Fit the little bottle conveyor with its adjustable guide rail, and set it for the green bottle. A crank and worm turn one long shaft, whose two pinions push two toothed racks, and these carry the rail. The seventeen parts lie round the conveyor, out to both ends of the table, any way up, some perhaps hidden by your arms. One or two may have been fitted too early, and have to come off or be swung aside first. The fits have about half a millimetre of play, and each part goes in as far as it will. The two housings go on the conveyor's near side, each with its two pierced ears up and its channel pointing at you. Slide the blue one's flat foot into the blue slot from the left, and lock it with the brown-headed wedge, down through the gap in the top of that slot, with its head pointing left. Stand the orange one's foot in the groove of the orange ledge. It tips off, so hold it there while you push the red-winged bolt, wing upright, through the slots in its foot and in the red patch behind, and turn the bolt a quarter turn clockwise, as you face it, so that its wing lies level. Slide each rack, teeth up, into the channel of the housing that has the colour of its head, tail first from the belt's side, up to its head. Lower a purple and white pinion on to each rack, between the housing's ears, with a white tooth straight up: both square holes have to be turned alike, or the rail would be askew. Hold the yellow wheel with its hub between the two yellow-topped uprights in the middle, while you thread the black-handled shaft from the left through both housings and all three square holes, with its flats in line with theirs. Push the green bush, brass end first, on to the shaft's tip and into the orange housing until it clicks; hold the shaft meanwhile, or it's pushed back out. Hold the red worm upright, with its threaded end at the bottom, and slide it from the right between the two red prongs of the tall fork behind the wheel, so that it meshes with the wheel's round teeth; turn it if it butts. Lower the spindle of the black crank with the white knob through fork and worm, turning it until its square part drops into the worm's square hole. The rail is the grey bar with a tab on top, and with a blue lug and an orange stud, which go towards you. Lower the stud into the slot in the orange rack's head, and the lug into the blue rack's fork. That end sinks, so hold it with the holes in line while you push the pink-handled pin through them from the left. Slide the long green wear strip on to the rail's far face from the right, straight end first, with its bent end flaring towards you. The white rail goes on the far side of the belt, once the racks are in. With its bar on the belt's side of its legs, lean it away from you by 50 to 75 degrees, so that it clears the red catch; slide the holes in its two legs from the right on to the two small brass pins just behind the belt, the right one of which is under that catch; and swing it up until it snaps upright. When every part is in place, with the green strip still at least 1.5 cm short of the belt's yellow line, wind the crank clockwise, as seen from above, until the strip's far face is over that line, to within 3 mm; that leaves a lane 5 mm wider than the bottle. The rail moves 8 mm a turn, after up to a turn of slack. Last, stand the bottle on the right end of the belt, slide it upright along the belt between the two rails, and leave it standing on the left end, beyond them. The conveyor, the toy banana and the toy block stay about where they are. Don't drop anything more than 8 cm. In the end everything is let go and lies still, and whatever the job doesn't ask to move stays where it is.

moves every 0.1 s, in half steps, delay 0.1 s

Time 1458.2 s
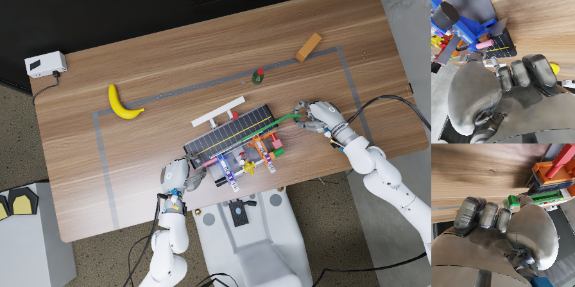C584 R571755300448586503492499400007e665704192 L490745256546587517441516580020e438695129

R474500487
R474500487
R474500487
R478500488
R483500491
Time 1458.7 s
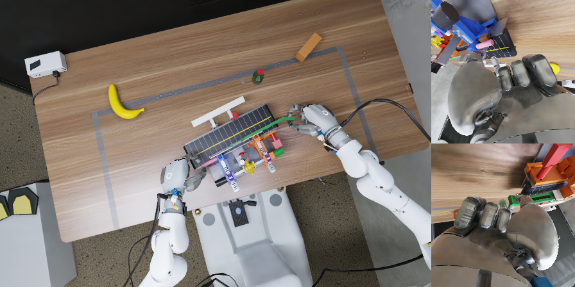C584 R566755297448586503492499400007e663705192 L490745256546587517441516580020e438695129

R491500494
R491500494
R489500494
R485500491
R485500493
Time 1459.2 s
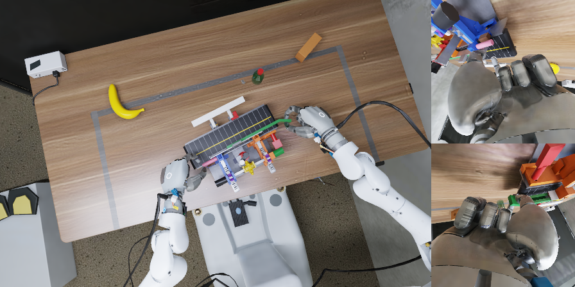C584 R563755296448586503492499400007e662706192 L490745256546587517441516580020e438695129

R491500496
hold
hold
hold
R491500494
R480500488
